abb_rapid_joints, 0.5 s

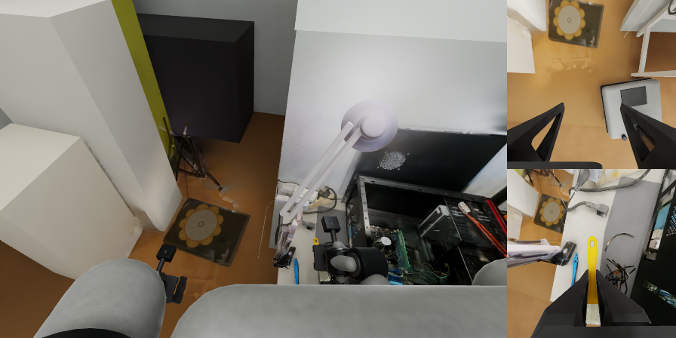R joints 39 16 -6 -134 11 64 7, 362 -145 110, 46 10 -88, 4 -100 -9, 12. L joints 40 42 11 -120 18 50 -12, 297 317 37, 33 -6 -94, -17 -99 1, 89. Torso joints 682. Base. Camera 65 62 790, 70 0 -72, 0 -100 1
T_ROB_R: MoveAbsJ [38.9,15.8,-5.6,-134.0,10.7,64.0,7.4], vmax, fine, tool0;
T_ROB_R: g_MoveTo 11.6;
T_ROB_L: MoveAbsJ [40.4,41.7,11.1,-119.7,18.2,50.2,-11.8], vmax, fine, tool0;
T_ROB_L: g_MoveTo 89.3;
Set_torso [681.7];
Set_base [0.0,0.0,0.0];

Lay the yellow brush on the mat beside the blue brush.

T_ROB_R: MoveAbsJ [43.8,13.3,-8.7,-126.3,4.1,53.4,5.7], vmax, fine, tool0;
T_ROB_R: g_MoveTo 0.0;
